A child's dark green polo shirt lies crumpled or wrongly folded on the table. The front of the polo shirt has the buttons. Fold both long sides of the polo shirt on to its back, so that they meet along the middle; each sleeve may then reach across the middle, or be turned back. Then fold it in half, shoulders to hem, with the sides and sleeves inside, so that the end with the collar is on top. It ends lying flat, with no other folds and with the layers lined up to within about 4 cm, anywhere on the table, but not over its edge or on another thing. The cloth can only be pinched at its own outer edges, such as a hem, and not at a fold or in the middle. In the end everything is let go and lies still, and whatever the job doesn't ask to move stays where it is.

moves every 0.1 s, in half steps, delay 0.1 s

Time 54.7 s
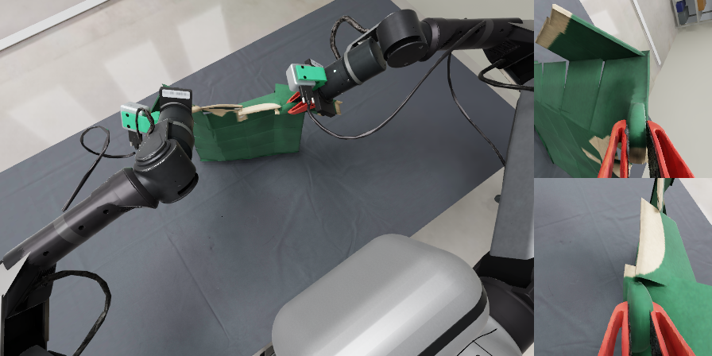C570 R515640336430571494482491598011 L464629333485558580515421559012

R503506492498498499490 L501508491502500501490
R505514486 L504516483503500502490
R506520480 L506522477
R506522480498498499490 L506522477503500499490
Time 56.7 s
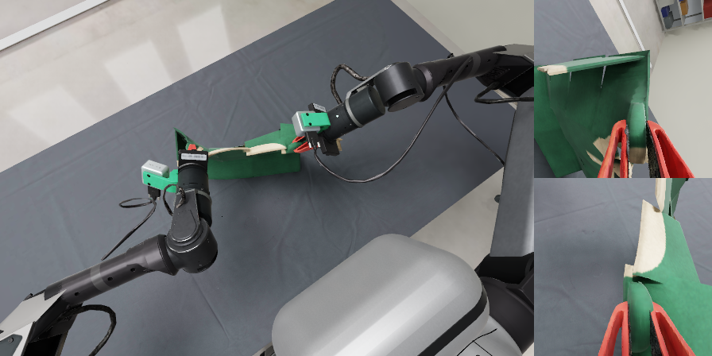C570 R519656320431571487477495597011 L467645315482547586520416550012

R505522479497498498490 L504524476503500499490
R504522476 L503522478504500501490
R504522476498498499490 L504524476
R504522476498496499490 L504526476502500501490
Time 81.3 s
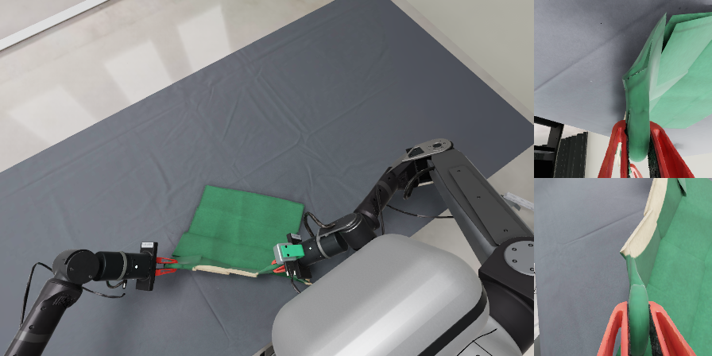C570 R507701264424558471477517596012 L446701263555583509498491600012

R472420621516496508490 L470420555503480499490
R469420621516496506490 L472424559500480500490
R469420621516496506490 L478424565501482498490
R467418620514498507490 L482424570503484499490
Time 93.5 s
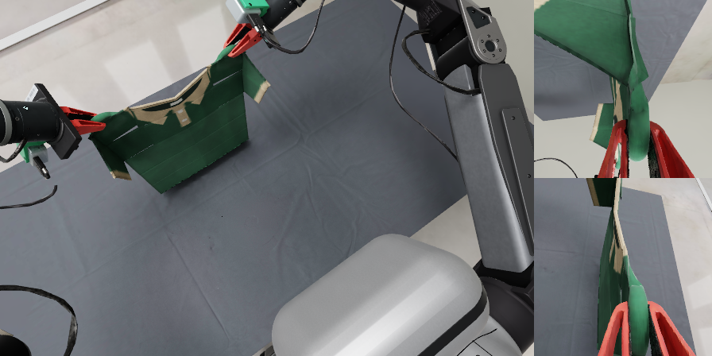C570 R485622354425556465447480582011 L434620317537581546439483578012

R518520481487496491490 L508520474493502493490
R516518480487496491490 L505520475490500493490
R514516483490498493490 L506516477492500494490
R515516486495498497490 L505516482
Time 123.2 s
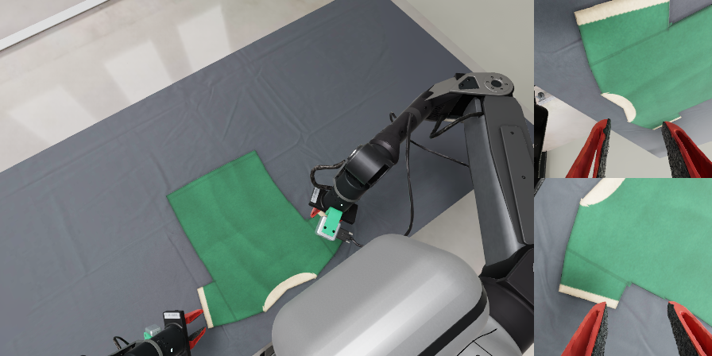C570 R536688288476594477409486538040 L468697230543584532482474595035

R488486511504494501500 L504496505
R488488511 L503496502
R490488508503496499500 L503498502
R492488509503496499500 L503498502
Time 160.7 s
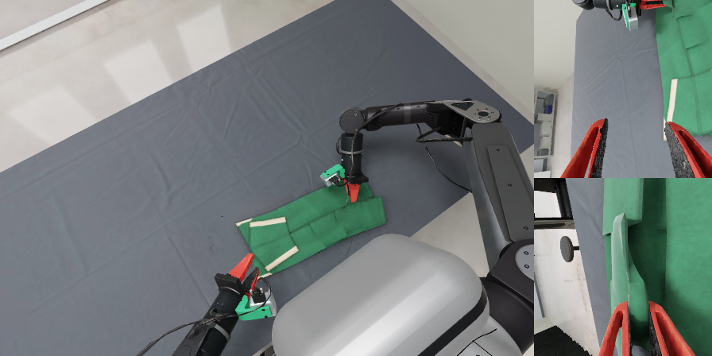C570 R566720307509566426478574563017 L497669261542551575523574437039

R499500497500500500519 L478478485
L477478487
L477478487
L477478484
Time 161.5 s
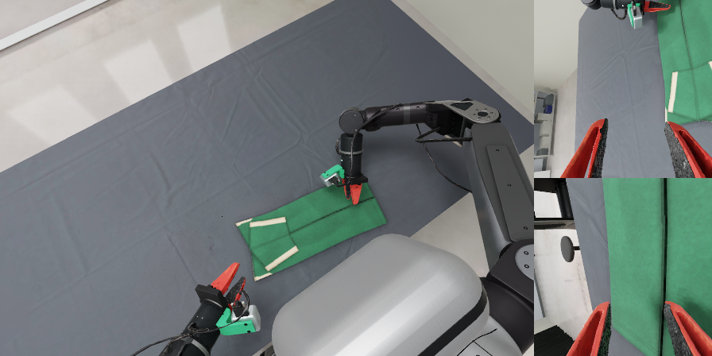C570 R566720307509566426478574563036 L490662256542551576523574437039

L485482487
L478478485
L476478486
L476478486
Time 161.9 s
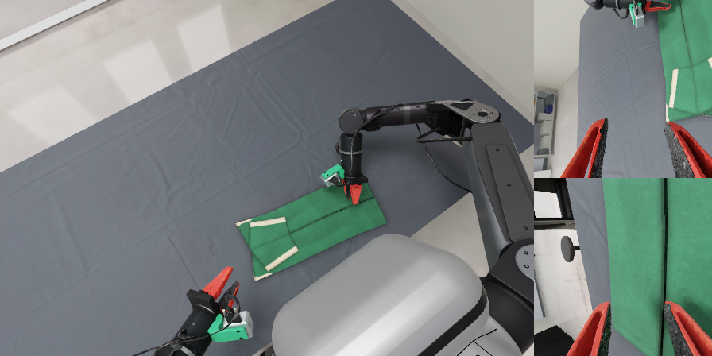C570 R567720307509566426478574563036 L487659254542551575523574437039

L476478486
L477478487
L475478488
L483484493
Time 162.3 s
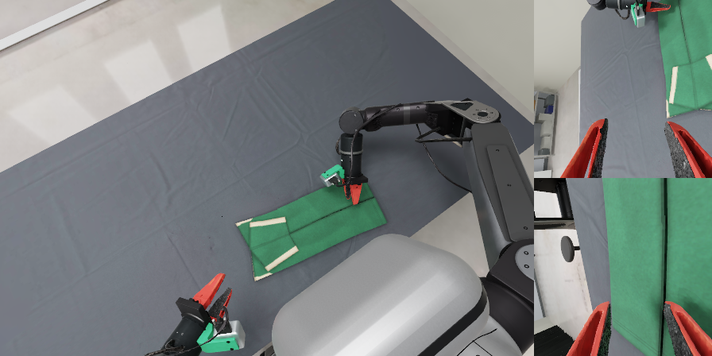C570 R567720307509566426478574563036 L484654250543551575522574437039

R498470513 L457462478
R495440528 L436436459
R494420527 L407416452501490498500
R497416519 L405412451503490499500
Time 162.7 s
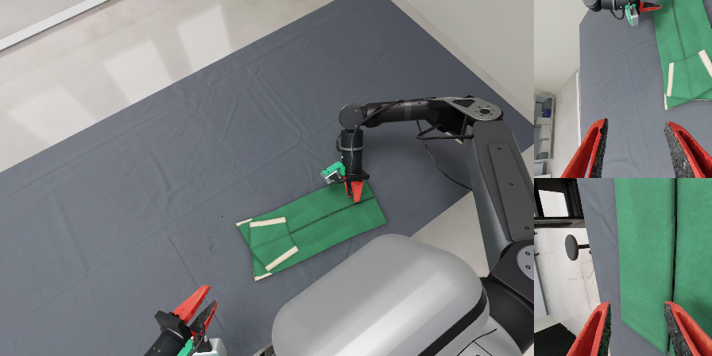C570 R566714309510565425478575562036 L477647244545552573520574435039

R500448510 L439442473503492499500
R500478510 L473474494503492499500
R501494506 L498496499
hold
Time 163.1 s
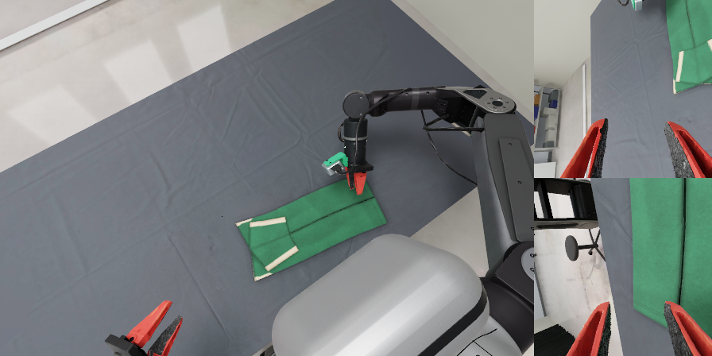C570 R566705311509566426478574563036 L466638240541550576524574438039

hold
hold
hold
hold
hold
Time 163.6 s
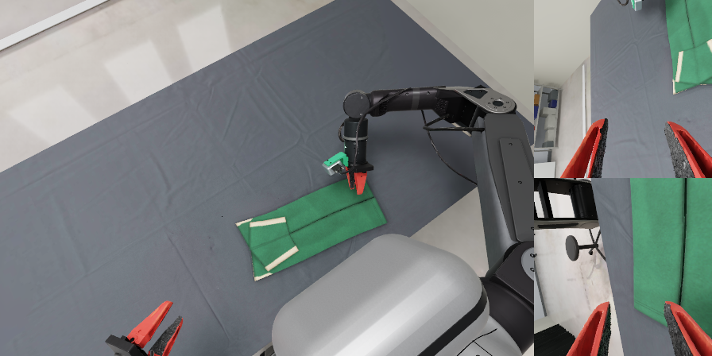C570 R566705311509566425478574563036 L466638240541551576524574437039

R473468479505508489500
R444438458514516476500
R424418451518516476500
R418414450519512479500
R418414450519512479500
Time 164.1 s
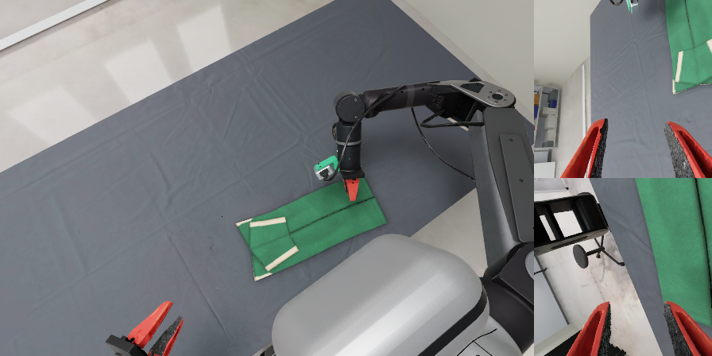C570 R558694303512570430502571571036 L466638240541551576524574437039

R417416449519512479500
R418414447520512477500
R417414444520512477500
R444446465512504489500
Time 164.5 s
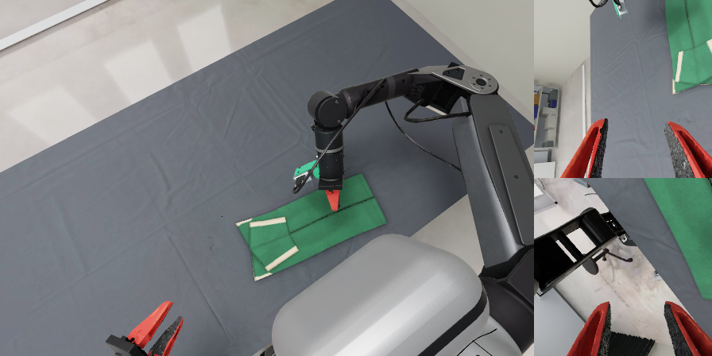C570 R544679293518575437526558577036 L466638240541551576524574437039

R472478484504496501500
R492496497
hold
hold
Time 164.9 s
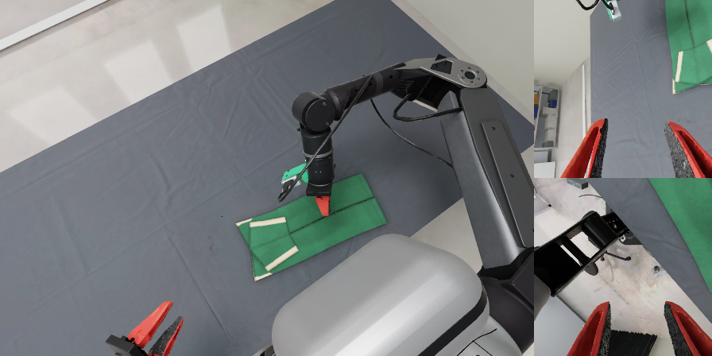C570 R538673290520577440527555579036 L466638240541551576524574437039

R497504498
R491512496504504498500
R482524495507510493500
R472536491511514491500
R466548486513518487500
R459556482515520486500
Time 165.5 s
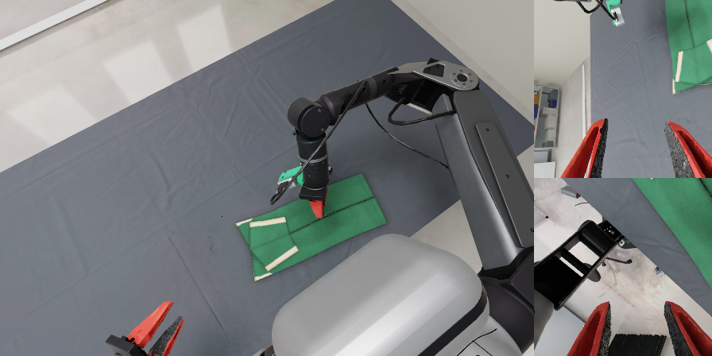C570 R534679289519581444540546579036 L466638240541551576524574437039

R454564476517524485500
R448570470517528485500
R445574463516528487500
R443576456516530487500
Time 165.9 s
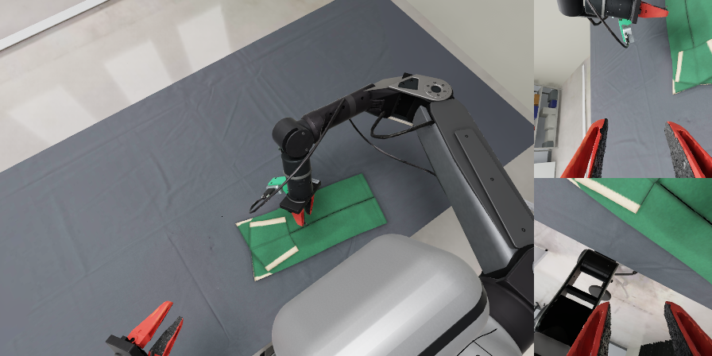C570 R525692286517586452561529573036 L466638240541551576524574437039

R441574448516532487500
R440574443514534490500
R440570438513534492500
R442566436512534493500
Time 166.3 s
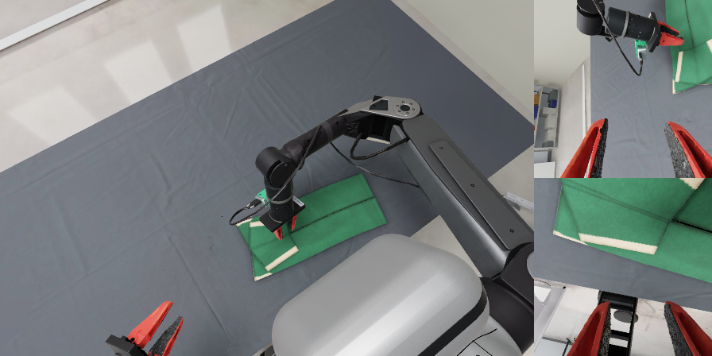C570 R515704279512590458579516558036 L466638240541551576524574437039

R442560432509532497500
R445552431507530497500
R451546433504528498500
R455538438503526499500
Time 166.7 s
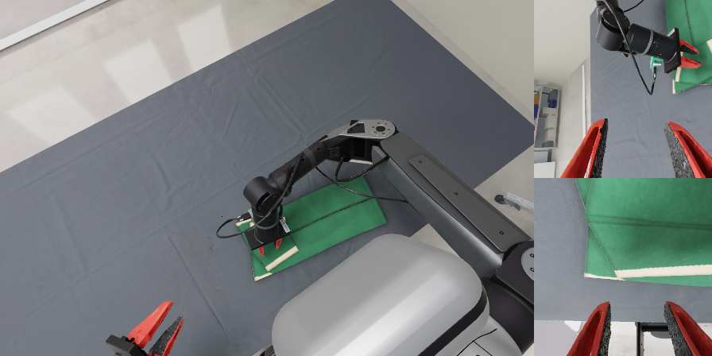C570 R503716268505593464594509534036 L466638240541551576524574437039

R461532443503524499500
R468524452502518501500
R475518462501512503500
R485510476499508502500
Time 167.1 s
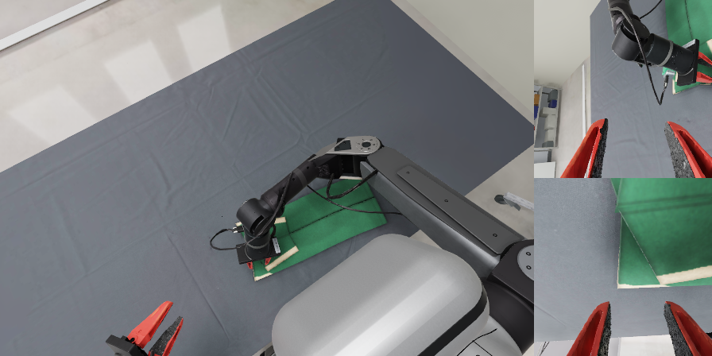C570 R497721260499594465598508520036 L466638240541551576524574437039

R492506487
R495502497
R497502498
R497502498
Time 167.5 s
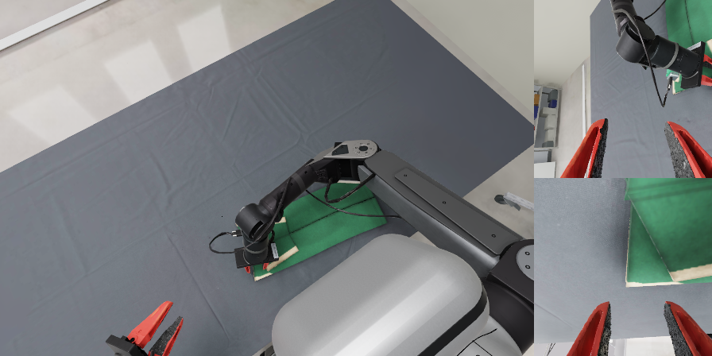C570 R496721258499594465598508519036 L466638240541551576524574437039

R497502498
hold
hold
hold
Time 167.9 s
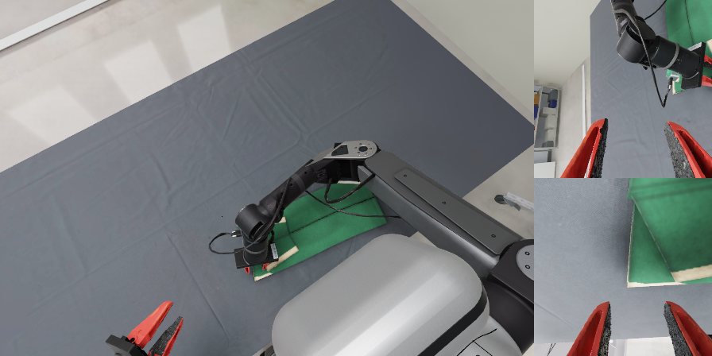C570 R496722258499594465598509519036 L466638240541551576524574437039

hold
R500502500500500500488
R498504499500500500488
R498504499502498501493
R499504497
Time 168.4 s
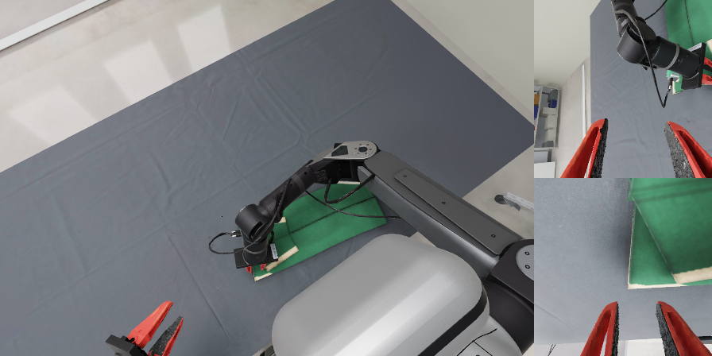C570 R496722258498594465598509518025 L466638240541551576524574437039

R501504496
R501504496
R499506497
R498506499
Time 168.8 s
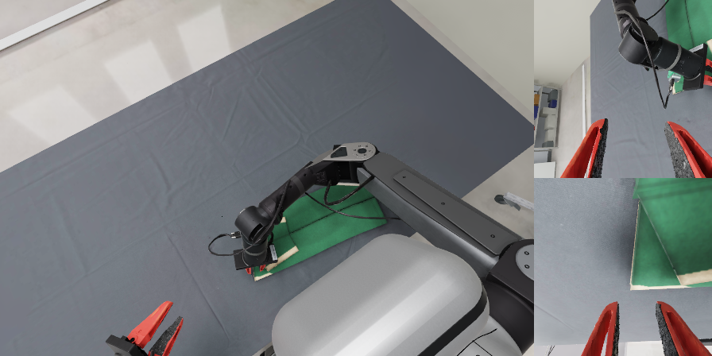C570 R495723257498594465598509519024 L466638240541551576524574437039

R501506498
R501504498
R501506498
R499506497
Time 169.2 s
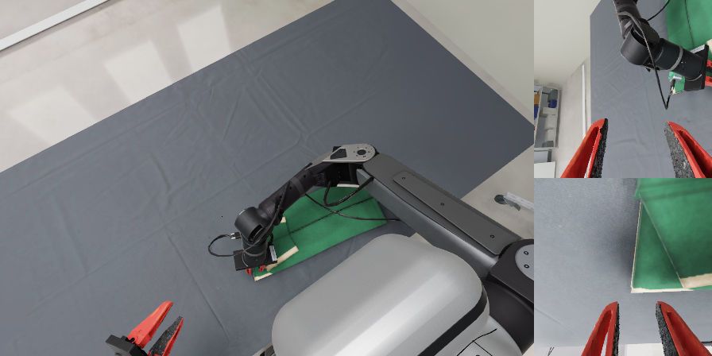C570 R495724257498594465598509519024 L466638240541551576524574437039

R499506497
hold
R500504500
R502504501
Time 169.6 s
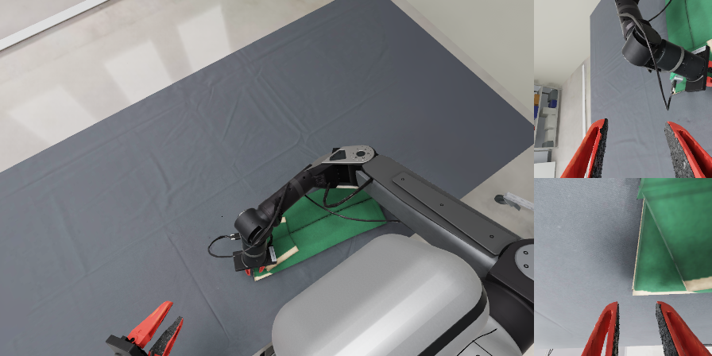C570 R495725257498594465598509519024 L466638240541551576524574437039

R502506501
R502506501
R502506501
R503506499
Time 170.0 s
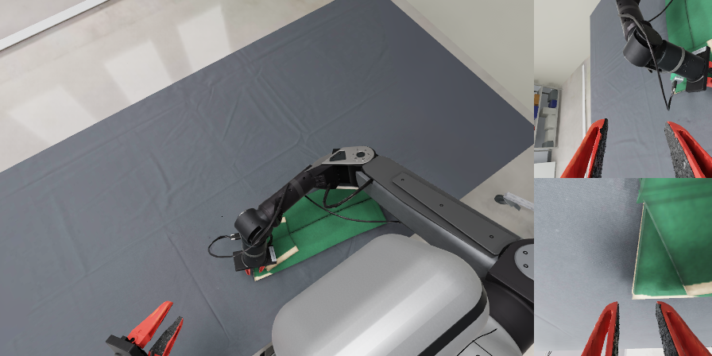C570 R495726257498594465598509519024 L466638240541551576524574437039

R502506501
R502506501
R500506500
R501506498
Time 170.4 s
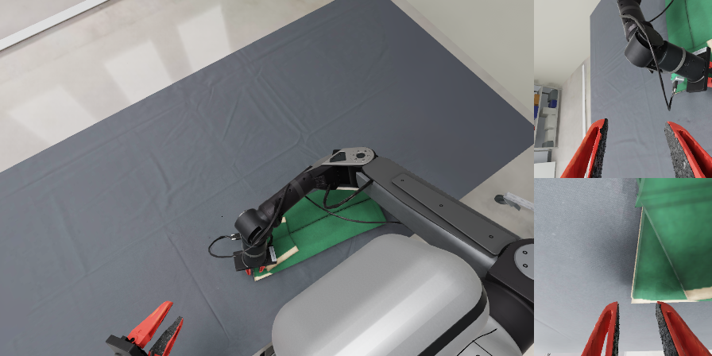C570 R495727257498594465598509519024 L466638240541551576524574437039

R501506498
R500506500
R500506500
R500506500
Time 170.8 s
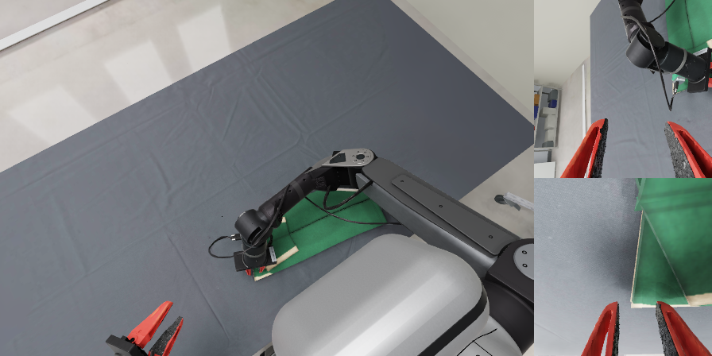C570 R495728257498594465598509519024 L466638240541551576524574437039

R500506500
R500506500
R501506498
R501506498
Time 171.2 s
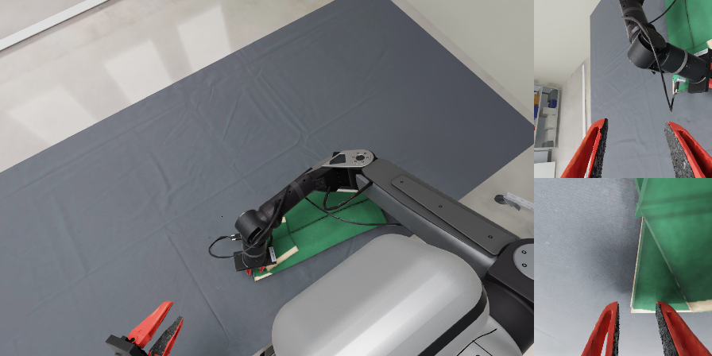C570 R495729257498594465598509519024 L466638240541551576524574437039

R500506500
R500506500
R500504500
R502506501
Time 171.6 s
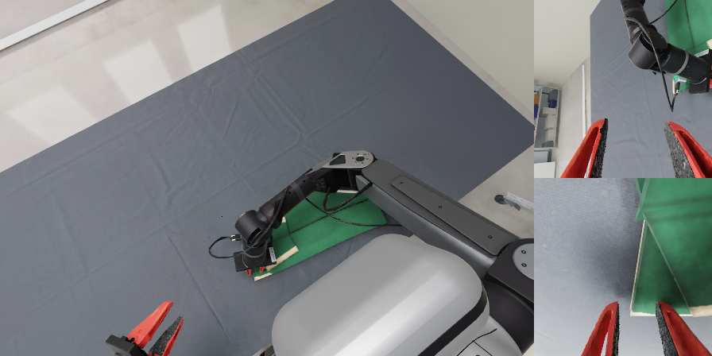C570 R495730257498594465598509519024 L466638240541551576524574437039

R503508499
R503510499
R500500500
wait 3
R502496501
R502492501
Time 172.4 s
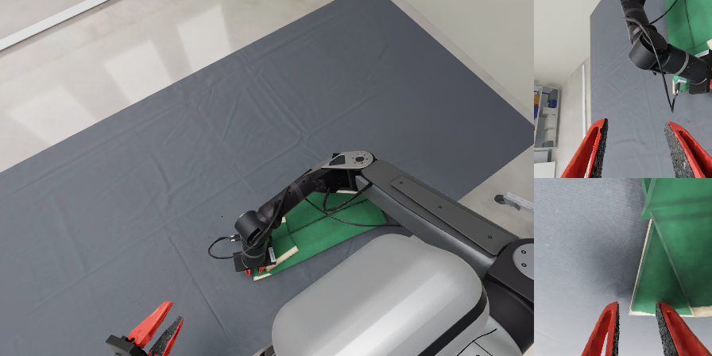C570 R495730257498594465598509519024 L466638240541551576524574437039

R499492502500500500476
R501496503500500500476
R502498501500500500488
R502498501500500500489
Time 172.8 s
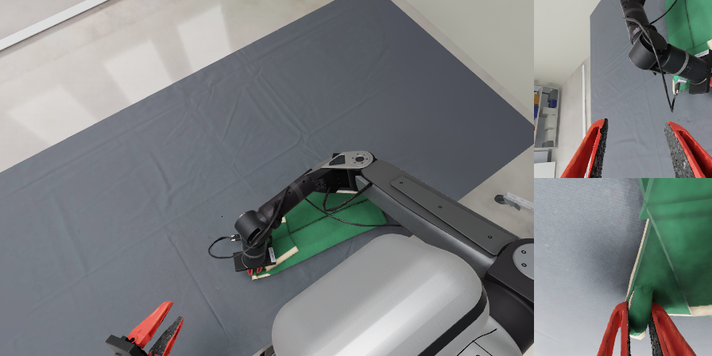C570 R495730257498594465598509519012 L466638240541551576524574437039

R502498501500498500489
hold
hold
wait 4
R514470505487496508490
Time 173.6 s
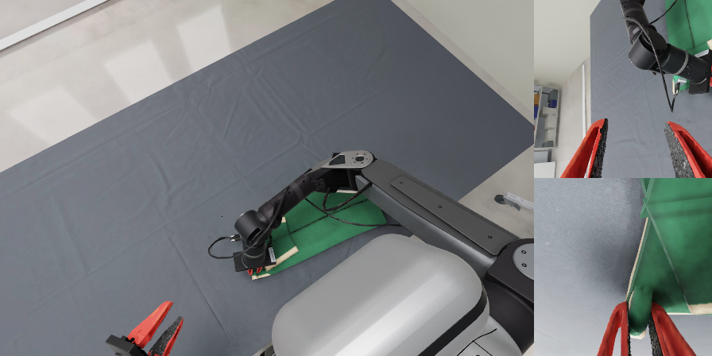C570 R495729257498594465598509519012 L466638240541551576524574437039

R529440510473492515490
R545424533472494517490
R553420550474496516490
R561412553482494517490
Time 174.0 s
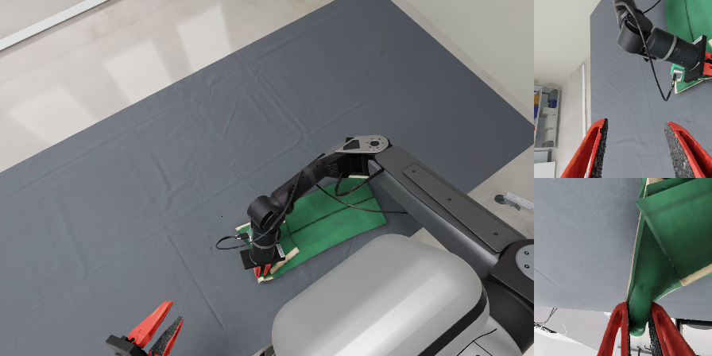C570 R502715256492583445594525525012 L466638240541551576524574437039

R564410555488494514490
R576416556492494516490
R582424560492494519490
R565454551494500513490
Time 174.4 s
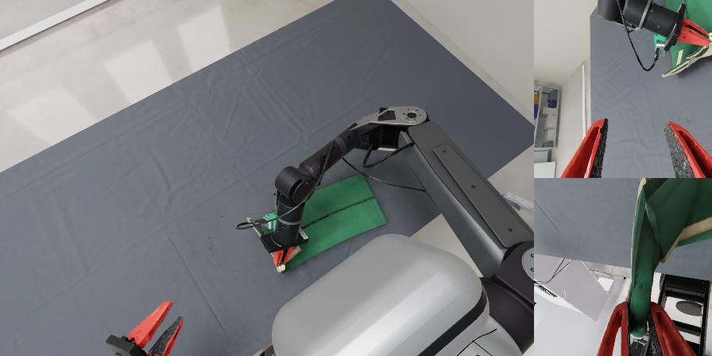C570 R514700262488577437588537529012 L466638240541551576524574437039

R540480541497506508490
R529490525498502506490
R529490517497502505490
R528492516497502505490
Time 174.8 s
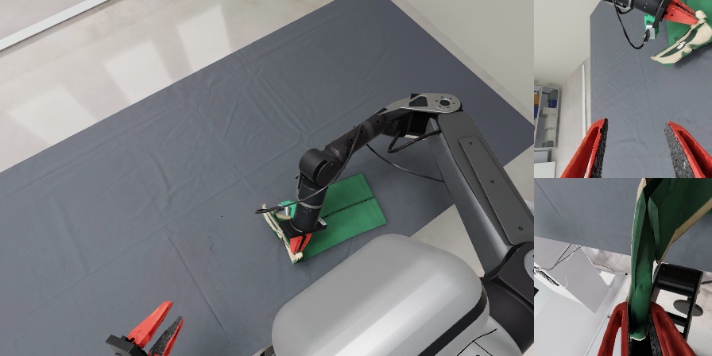C570 R522695268484574435585543529012 L466638240541551576524574437039

R527492518498502506490
R527490518498502506490
R528490516497502505490
R528494519497502505490
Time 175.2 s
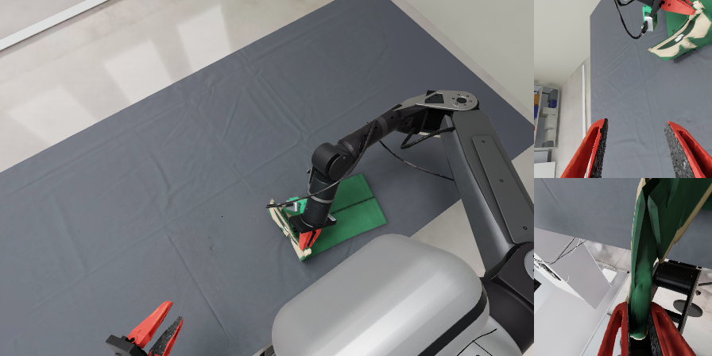C570 R528692270481572433583548528012 L466638240541551576524574437039

R528498519498500506490
R529502517498502506490
R530502516497502505490
R530502516497502505490
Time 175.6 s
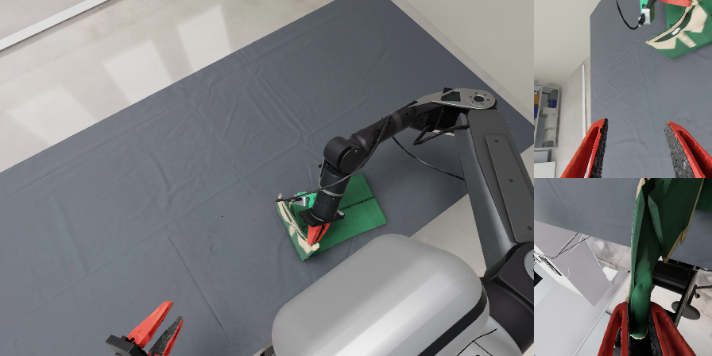C570 R533691273478570432580553529012 L466638240541551576524574437039

R530504516497502505490
R530504516497502505490
R530504516497502505490
R532506514497502505490
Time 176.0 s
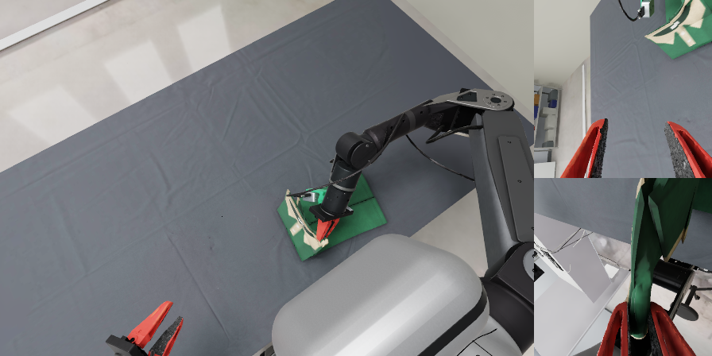C570 R538692275476568431577557529012 L466638240541551576524574437039

R530510513498500503490
R530512513498500503490
R529512515497502505490
R530512516497502505490
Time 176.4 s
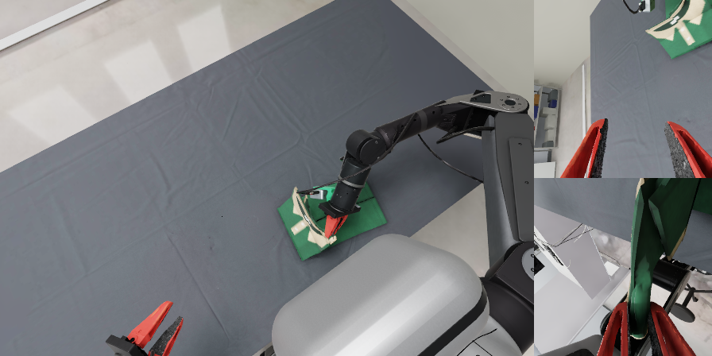C570 R543693277474566429573561530012 L466638240541551576524574437039

R532512514498502503490
R530514516498502503490
R530514516497502505490
R528518516498502503490
